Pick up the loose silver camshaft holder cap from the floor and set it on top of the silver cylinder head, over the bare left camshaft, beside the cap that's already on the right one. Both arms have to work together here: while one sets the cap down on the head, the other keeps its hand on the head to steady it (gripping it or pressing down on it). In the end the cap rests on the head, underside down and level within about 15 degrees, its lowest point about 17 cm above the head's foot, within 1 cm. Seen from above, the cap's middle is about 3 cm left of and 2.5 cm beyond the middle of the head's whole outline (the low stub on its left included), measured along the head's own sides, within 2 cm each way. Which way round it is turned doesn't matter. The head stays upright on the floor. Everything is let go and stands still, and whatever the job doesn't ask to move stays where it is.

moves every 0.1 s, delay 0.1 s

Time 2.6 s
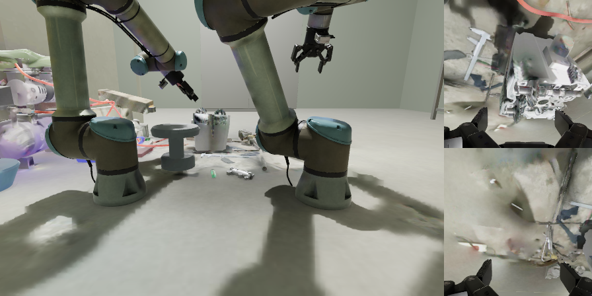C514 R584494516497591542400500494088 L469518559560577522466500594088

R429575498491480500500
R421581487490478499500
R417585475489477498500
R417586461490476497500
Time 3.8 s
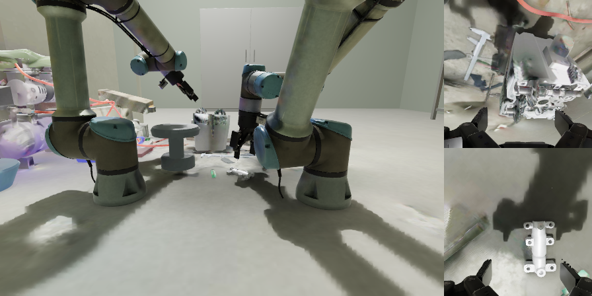C514 R521568470492599507433500425088 L469518559560577522466500594088

R498508487499497499500
R500502497
hold
hold
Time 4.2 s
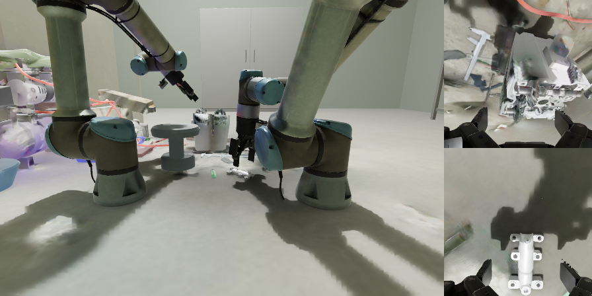C514 R521571467493600505435500424088 L469518559560577522466500594088

hold
hold
R499504500500500500483 L501505500500500500460
R499509499500500500483 L501510500500500500460
R500509498500500500483 L501510500499500500460
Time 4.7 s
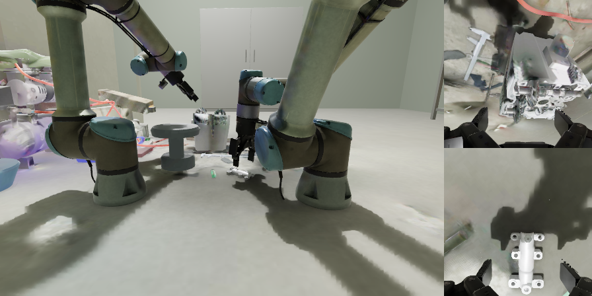C514 R520572467493600506435500424074 L469519559560577522466499594072

R500509498 L501510500499500500460
R500508499 L502509500499500500460
R500510499 L502510501500500500460
R500508498 L502510501500500500464
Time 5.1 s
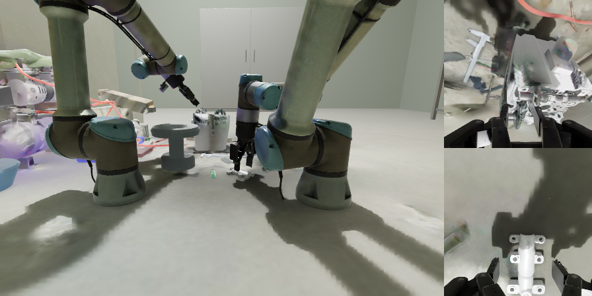C514 R520574467493600506435500424071 L469522559560577522466500594022

R500508498500501499500 L501509500500500500479
R500507498 L501509500500500500493
R500507498 L501508500
R500505499 L501506501
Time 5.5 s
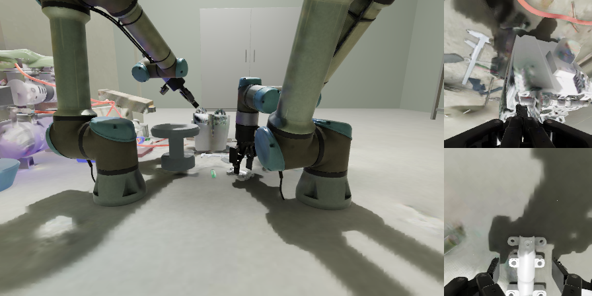C514 R520577467493600506435500424071 L470525559560577522466500594001

R500504499 L501504500
R500503499 L500503500
R501504498 L500504500
R501504498 L500504500
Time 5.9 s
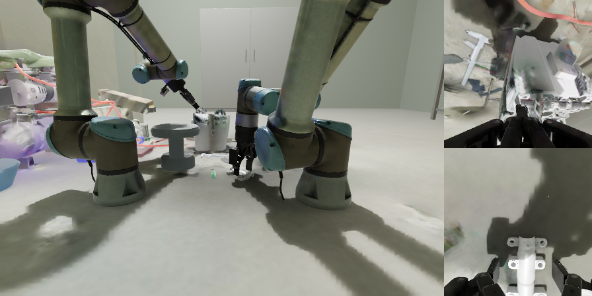C514 R520578466493600506435500424071 L470526559560577522466500594001

R501504499 L500504500
R500503499 L500504500
R500502499500500500460 L500504500
R501501499500500500460 L500504500
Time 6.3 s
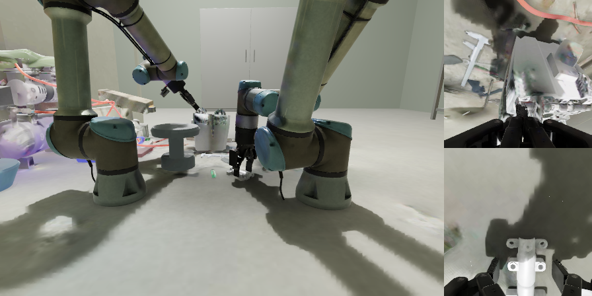C514 R520579466493600506435500424071 L470527559560577522466500594001

R501501499500500500460 L500504500
R501501499500500500460 L500504500
R500501499500500500460 L500504500
R500500499500500500460 L500504500
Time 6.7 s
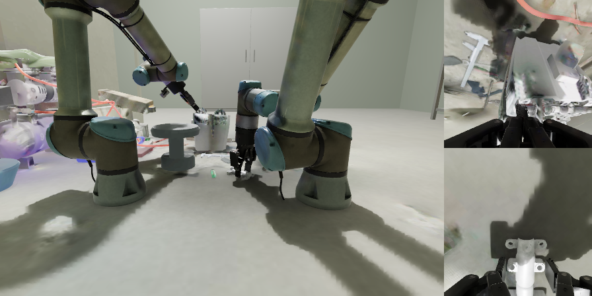C514 R520579466493600506435500424055 L470528559560577522466500594001

R500500499499500500460 L500503501
L500503501
L500503500
L500502500
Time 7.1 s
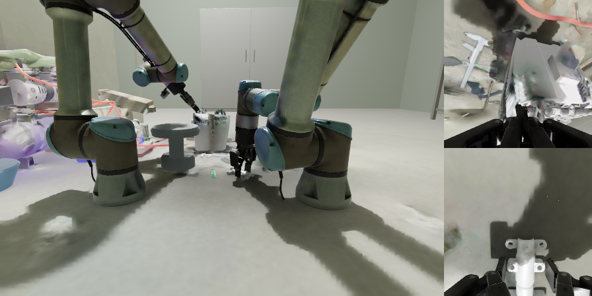C514 R520579466493600506435500424055 L470529559560577522466500594001

L500503500
L500503501
L500503500
L500503500
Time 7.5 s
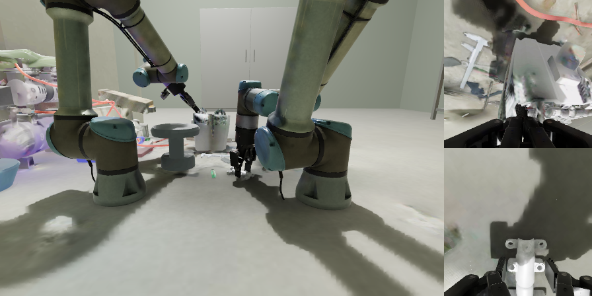C514 R520579466493600506435500424055 L470530559560577522466500594001

L500503500
L500502500
L499502500
L500502500
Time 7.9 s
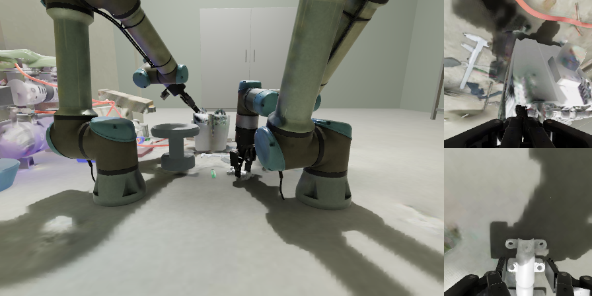C514 R520579466493600506435500424055 L470530559560577522466500594001

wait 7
R500494500
R500487500
R500469501
R499457502
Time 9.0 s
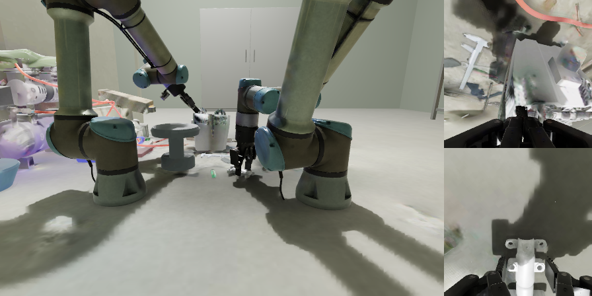C514 R520575466494600505435499424055 L470531559560577522466500594001

R498443505501503500490
R498439507500506500490
R497435511499512500490
R496435513498515501490
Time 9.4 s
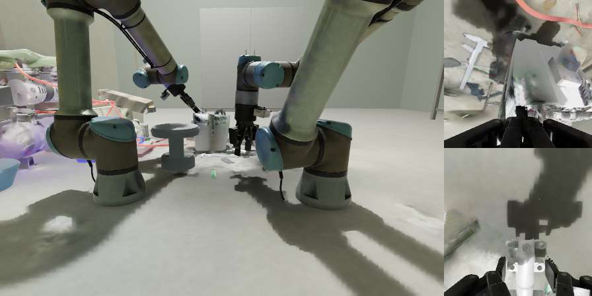C514 R519554468494600504430499429055 L470531559560577522466500594001

R493437520498517501490
R492439524498517501490
R489444532498517500490
R488447536498517500490
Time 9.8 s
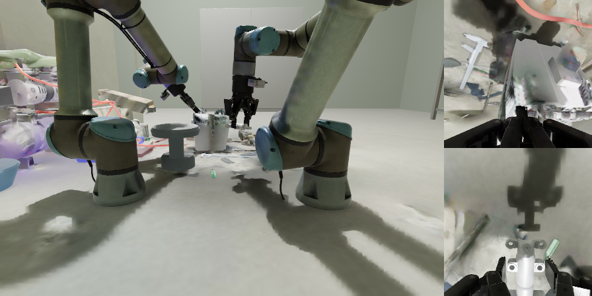C514 R517531476494600503416496446055 L470531559560577522466500594001

R485452542498517500490
R485455545497517500490
R484459548497517500490
R483460549497517501490
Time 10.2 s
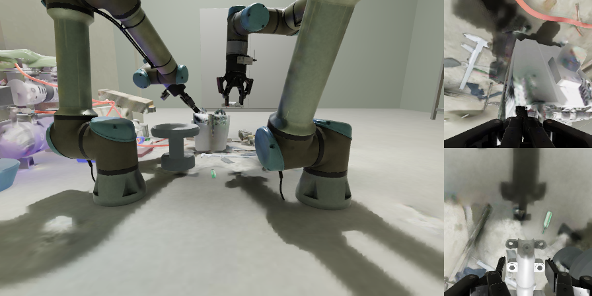C514 R511515491494600500407495465055 L470531559560577522466500594001

R483463551498517501490
R482464552498517501490
R489478533499510500490
R495490514499504500490
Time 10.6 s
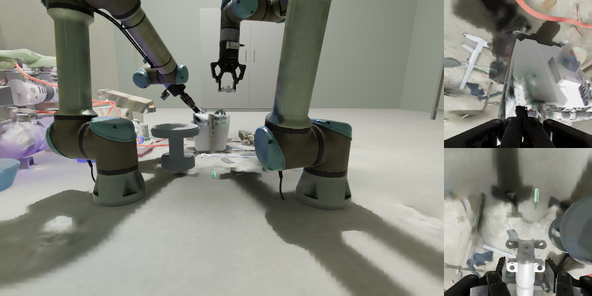C514 R505502509493600499401493484055 L470531559560577522466500594001

hold
hold
hold
hold
